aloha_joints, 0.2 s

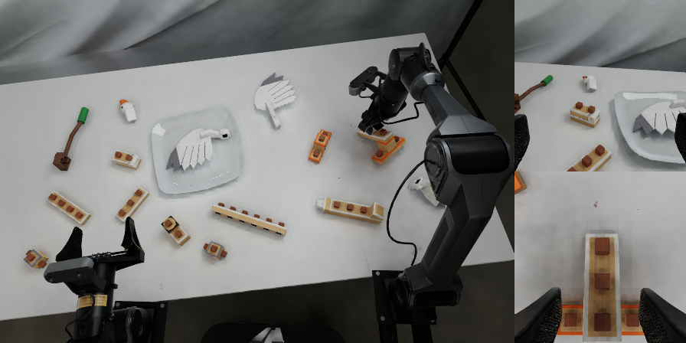R joints -4 118 -90 -1 67 -38, 405 -323 84, 1 0 -100, 57 -82 1, 54. L joints 9 -1 0 -1 16 -1, 180 306 193, 99 4 -16, 4 -100 4, 100. Camera -20 -13 840, 40 1 -92, -11 -99 -6
[0.163, -0.010, -0.004, -0.024, 0.283, -0.016, 1.00, -0.068, 2.058, -1.564, -0.010, 1.166, -0.667, 0.54]

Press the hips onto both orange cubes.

[0.163, -0.010, -0.004, -0.024, 0.283, -0.016, 1.00, -0.076, 2.055, -1.557, -0.010, 1.170, -0.676, 0.56]
